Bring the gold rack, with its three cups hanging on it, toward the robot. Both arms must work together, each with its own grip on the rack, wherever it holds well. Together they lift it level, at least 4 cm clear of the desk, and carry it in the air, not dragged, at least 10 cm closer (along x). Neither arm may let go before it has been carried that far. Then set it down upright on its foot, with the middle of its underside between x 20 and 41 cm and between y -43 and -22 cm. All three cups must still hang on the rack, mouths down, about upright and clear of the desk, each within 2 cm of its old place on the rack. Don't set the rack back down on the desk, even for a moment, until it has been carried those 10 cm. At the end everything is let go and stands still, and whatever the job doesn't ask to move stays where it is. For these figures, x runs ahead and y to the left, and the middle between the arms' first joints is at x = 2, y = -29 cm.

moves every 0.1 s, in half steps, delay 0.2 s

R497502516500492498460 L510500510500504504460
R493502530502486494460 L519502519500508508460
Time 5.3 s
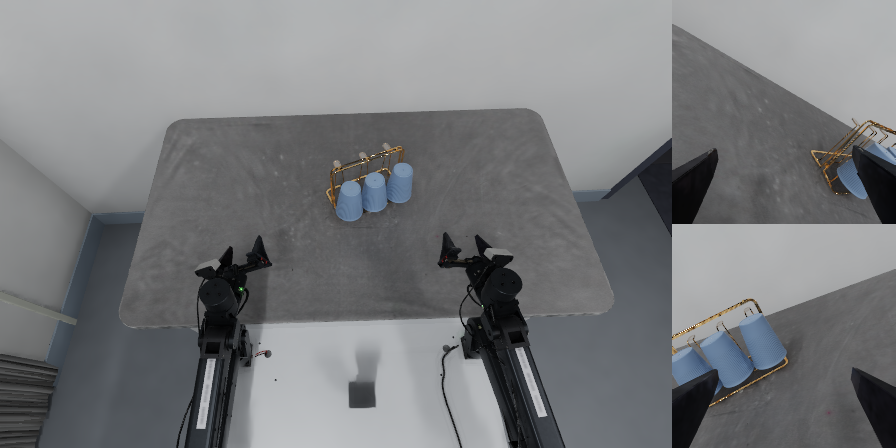C561 R574699351481517597591540511098 L439701345508513599583445501099

R484498551506472490460 L532500534503514514460
R479492567511464488465 L542498544505516518466
R484484547514472493477 L530492533505512512478
R482476547516472491490 L528488533507512512492
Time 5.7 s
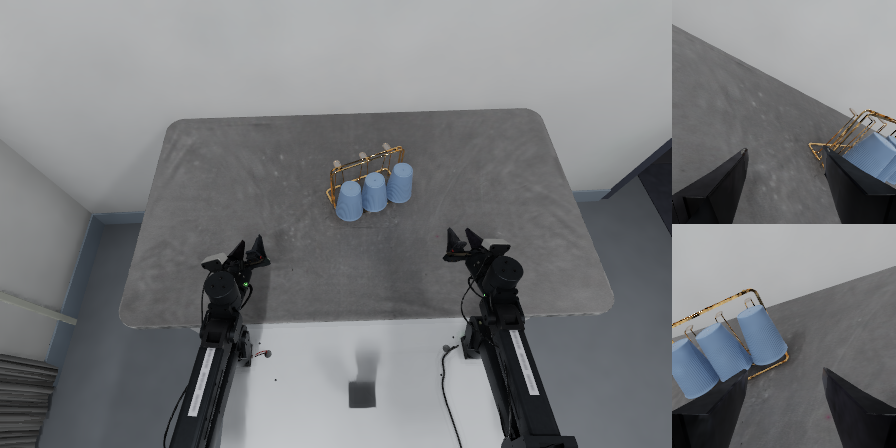C561 R574702358473521594591537518049 L444703350514516598586449496048

R483480563515468489500 L536492540507514516500
R488486551510474490500 L533488532507512514500
R486482551515474489500 L532480536509514512500
R485490561513468489500 L538486544507516514500
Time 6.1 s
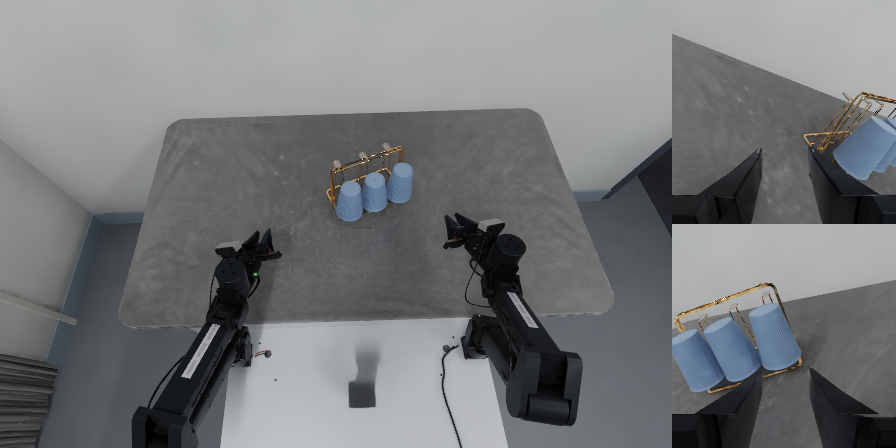C561 R571702369456519588587532537033 L451704357522517596589457487033

R490494548510476490500 L534490534505514512500
R488494547510474490500 L536488534507514514500
R485496561509468488500 L542492542505516516500
R490500550506476490500 L532494534505514512500
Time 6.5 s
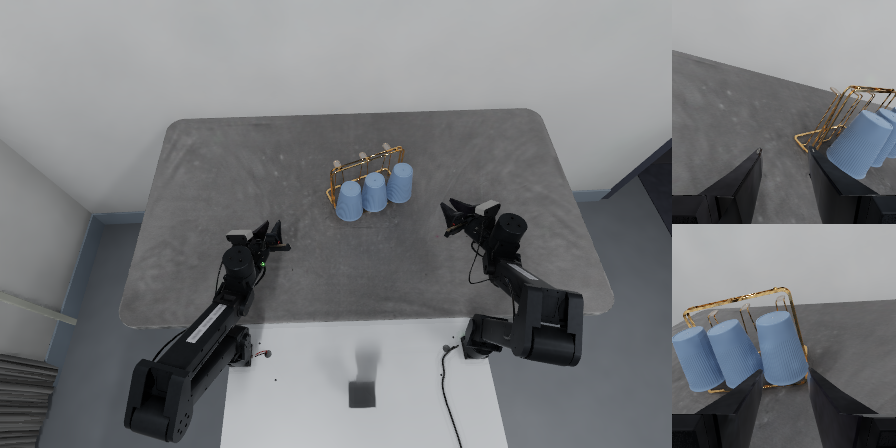C561 R569702378444518581582526551033 L456704363528518594591463480033

R488504547504474490500 L534492534505516512500
R485508557504468490500 L544496540505518516500
R488508543502476492500 L535496532503514512500
R486510541502474490500 L535496532503516514500
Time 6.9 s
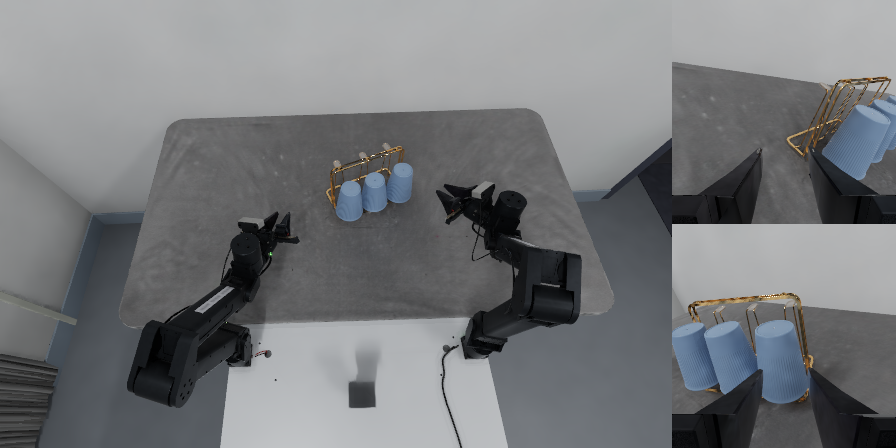C561 R567701389432518571574518565033 L462704369535520592591471472033

R483510557503468488500 L542498542503518516500
R488510541502476492500 L535502530503514512500
R486516537500472492500 L535504530503516514500
R482512551502466490500 L542500540503518516500
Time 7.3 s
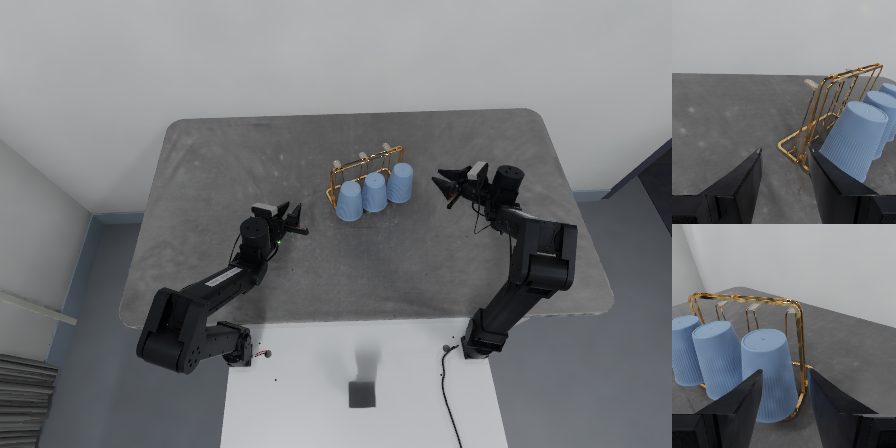C561 R565702399423521560563512577033 L469704376542523588590479463033

R486512537500476492500 L533500530501514512500
R485518525498476494500 L531506523499514512500
R484514531500474494500 L531510527499514514500
R484514533500476494500 L533508528501514514500
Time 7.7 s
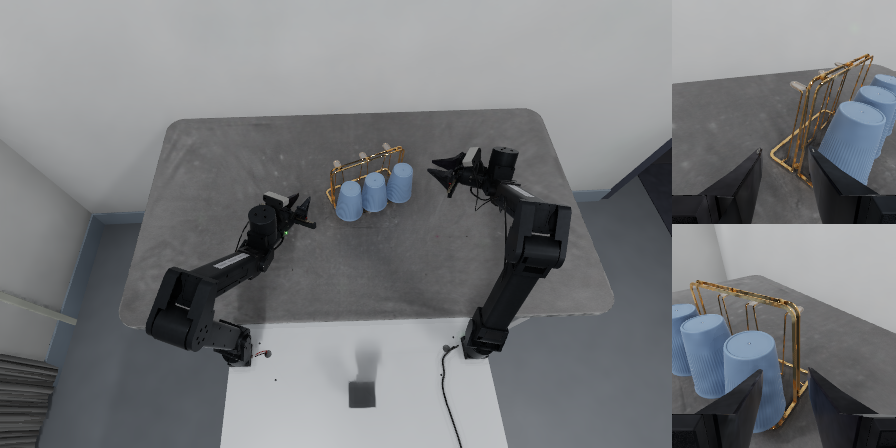C561 R563703408416525548551506586033 L475704382547525585588486455033

R489514516498484498500 L521508517500510510500
R491512512498484498500 L517508515500508508500
R489510514498484498500 L517506515500508506500
R489512512496486498500 L517508515500508506500
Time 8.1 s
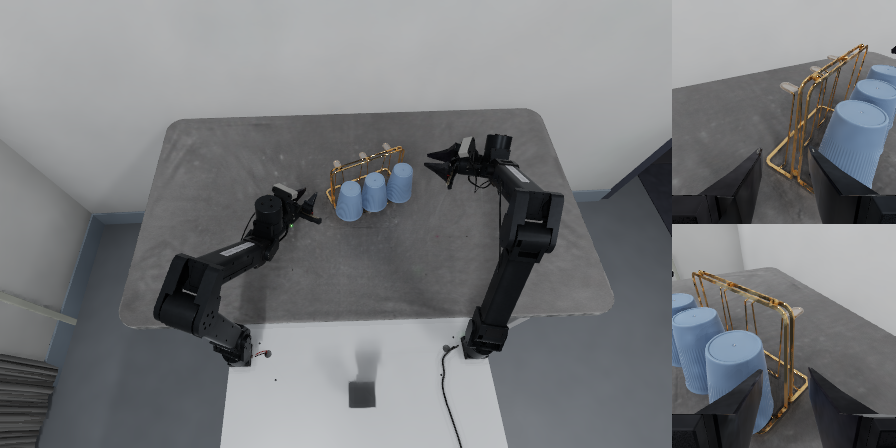C561 R561704414412528538540503592033 L479705387551528581586492449033

R490512508496488500500 L517506513500508506500
R492512508498488500500 L516506511500508506500
R492510508498488500500 L516506511500508506500
R492510508496488500500 L516508511500508506500
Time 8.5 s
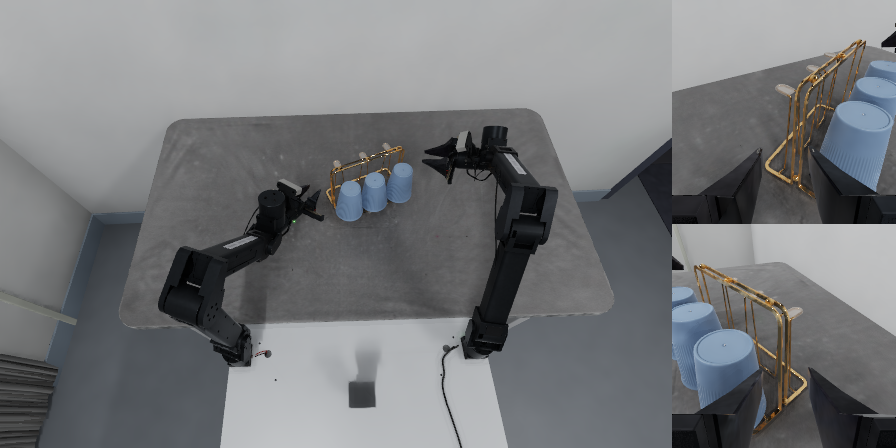C561 R560705418410530531533501595033 L482705390553529579584495445033

R494510506496490502500 L514508509498506506500
R494510500496494502500 L510506502
R496508496496498504500 L506504500
R496506496 L504506500
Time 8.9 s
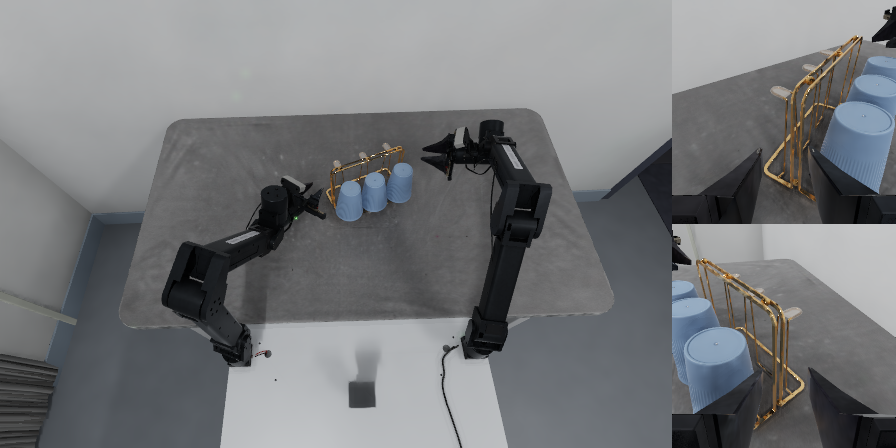C561 R559705420409532527528500596033 L483706391555531578582497443033

R498506496 L504502502
L504502502
L504502500
L502504500
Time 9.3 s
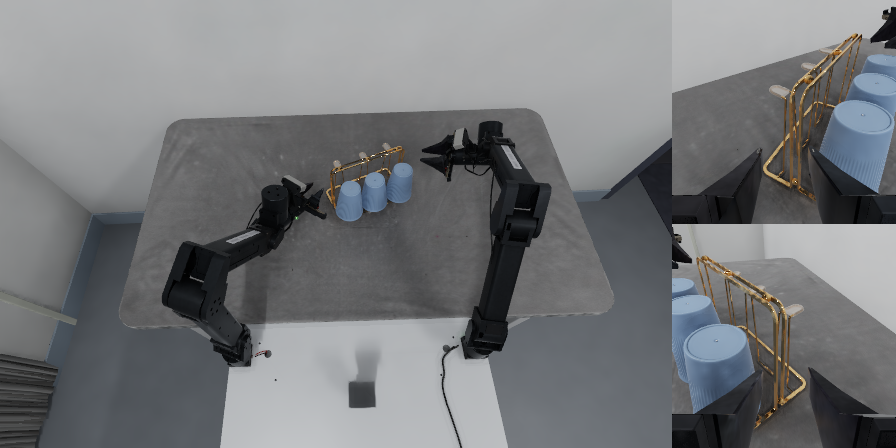C561 R559706420409531526528500596033 L484706391555531577582498443033

hold
hold
hold
hold
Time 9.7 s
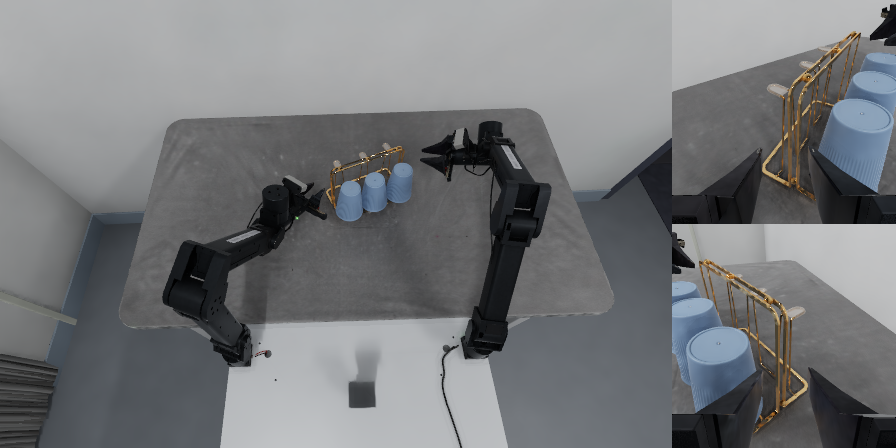C561 R559706419408531526527501596033 L484707391555532577582498442033

R490502504498498500500 L510502504
R480504509498496500500 L520504509
R459506512500492500500 L529506521
R447508514500490498500 L533508532
R441512515500490498500 L530510537
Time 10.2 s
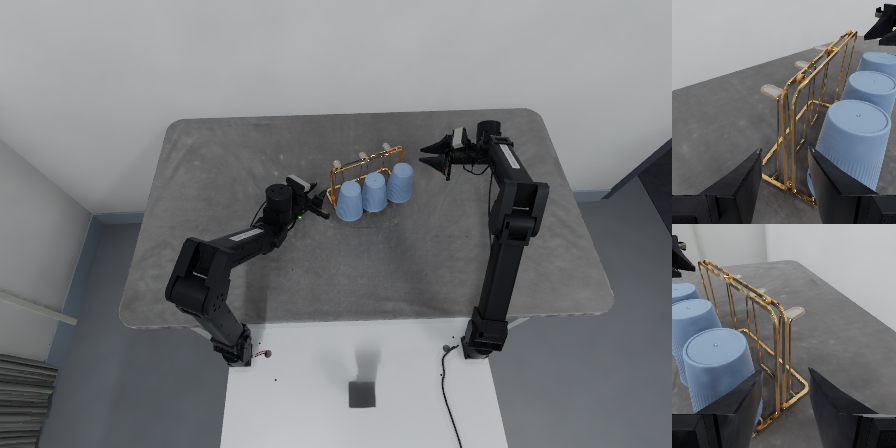C561 R557706420408530524526502597033 L487707392556532576581498441033

R445516515500494498500 L528512539
R455518514 L522510535
R465514514 L517510529
R477512511 L511506519
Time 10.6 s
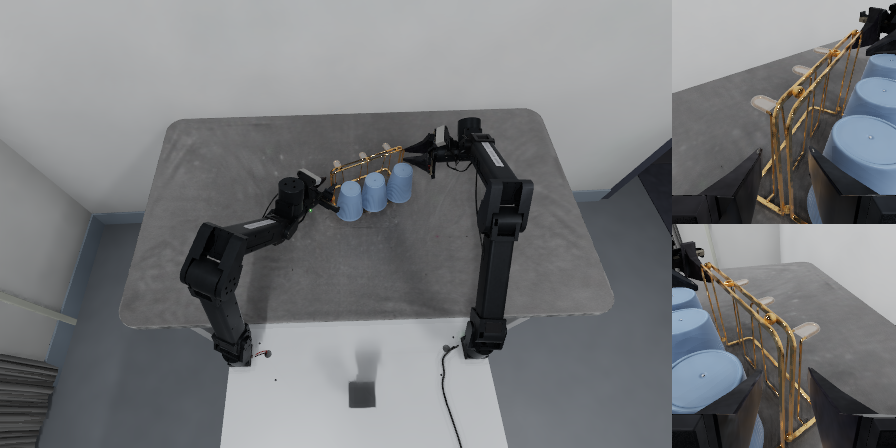C561 R545708422406530518519503598033 L493710399556532576581498441033

R486508509 L505504512
R496506508502502498467 L502502508502498498468
R500506506502502498467 L500500506502498498468
R500506504502502496480 L498500502500498498481
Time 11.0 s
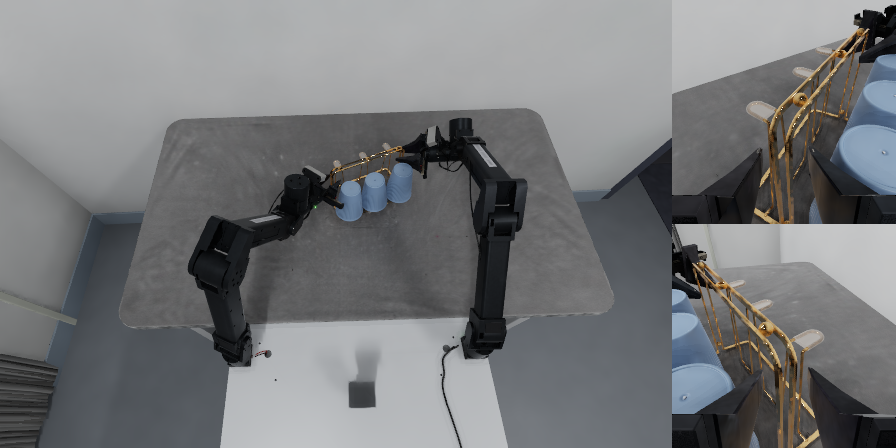C561 R541710423406530518519503598026 L495711402556532576581498441026

R500506504502502496487 L498500502500498498487
R502506504502502496487 L498500502500498500487
R502506504502502496487 L500500502500498500487
R500500504 L500494500
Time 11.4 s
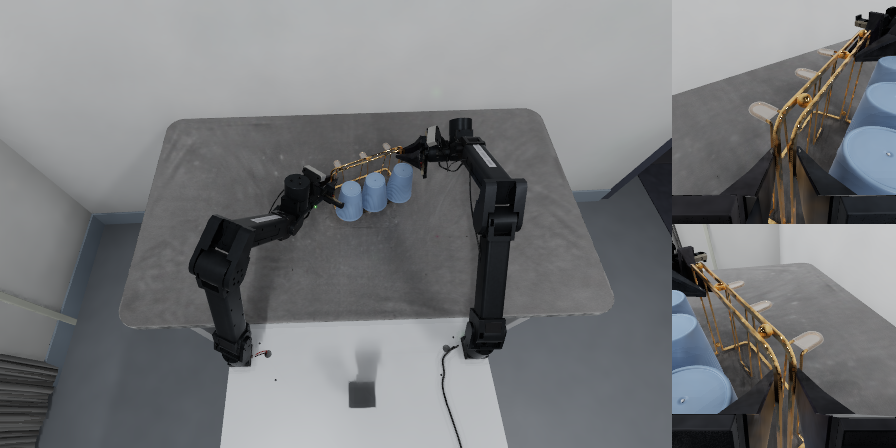C561 R541710423406530518519503598013 L495711402556532577581498442014

R500494504 L500490500
R502478504 L500474500
R502462504 L500458500
R502442502 L500438502
R504424502 L502424502
R506422502506498502490 L502424502506502496490
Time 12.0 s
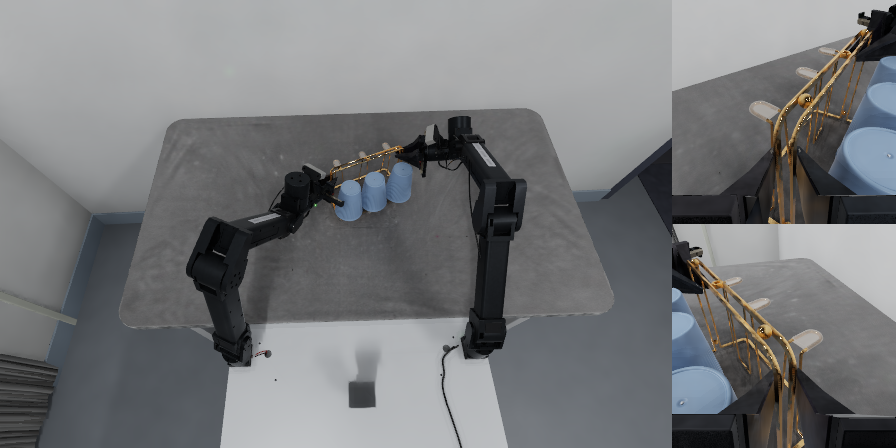C561 R540708423407532518520504598013 L495709402554535577582497443014

R506428502506498502490 L502430502506502496490
R504452500 L504454500
R504476498 L504474500
R504484500 L502482500
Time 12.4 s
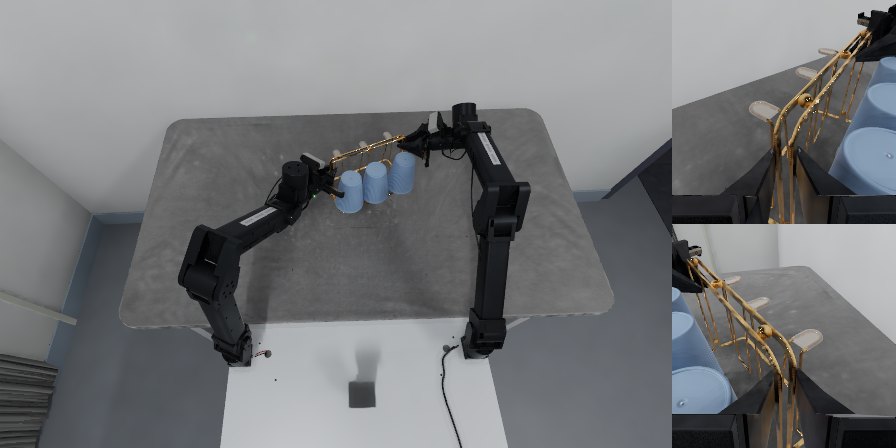C561 R540698424407533518520503598013 L495699403554533577582497443014

R504484500 L502482500
R504482500504498504490 L502482500
R504482500504500504490 L504480500
R504484500504500504490 L502482500
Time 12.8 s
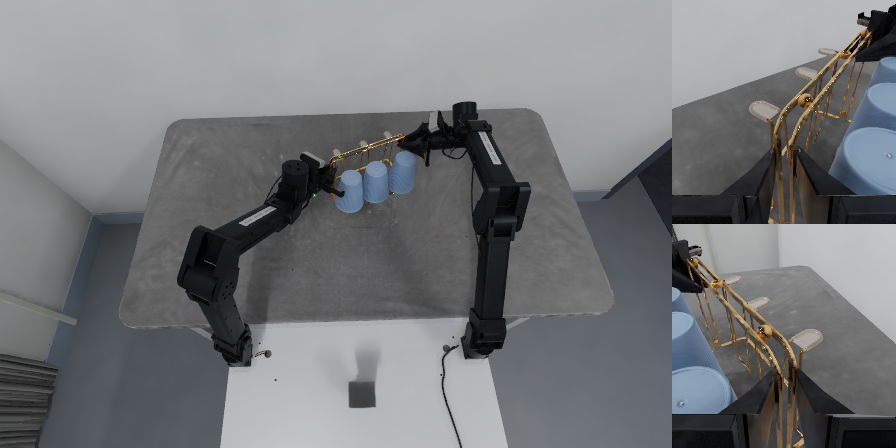C561 R541697423407533518520504598013 L495698402555533577582497443014

R502486500 L502486500
R502488500 L502490500
R502492500 L502494502
R502496500 L502496500
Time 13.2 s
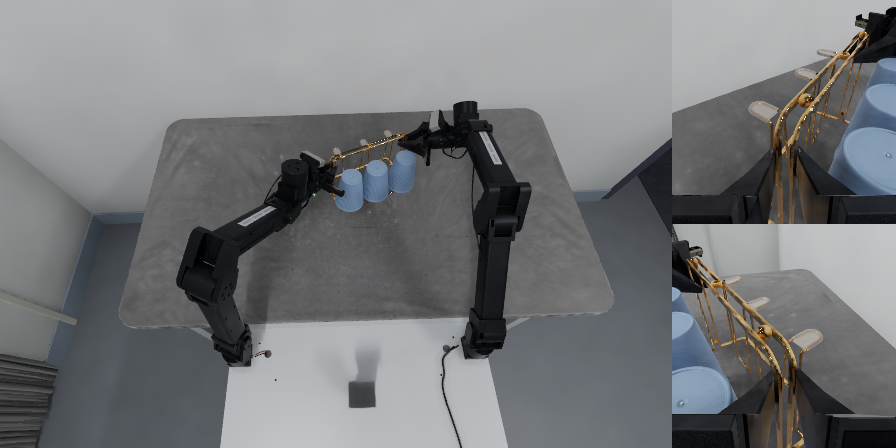C561 R541696423407532518520503598013 L495697402555532577582497442014

hold
hold
hold
hold
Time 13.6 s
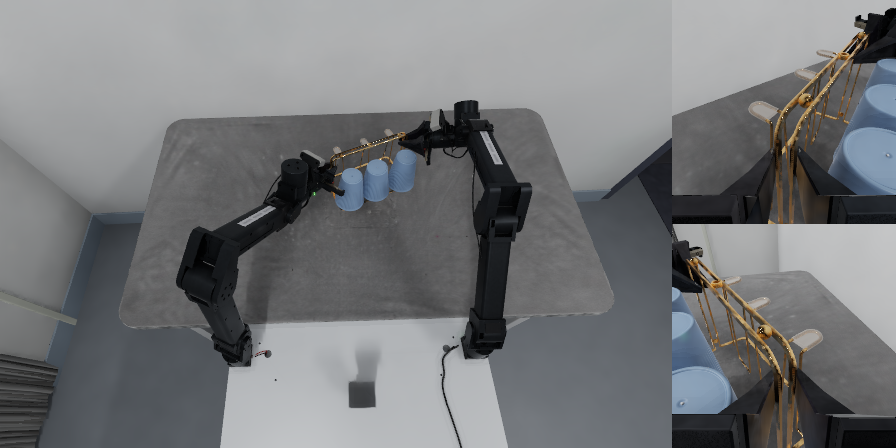C561 R541695424407531519520502598013 L495696403556532577581498442014

R501500488 L501500488
R501500476 L501500476
R502500452 L500500452
R503500434 L503502434
R503498444 L501500444
R503498444 L501500444
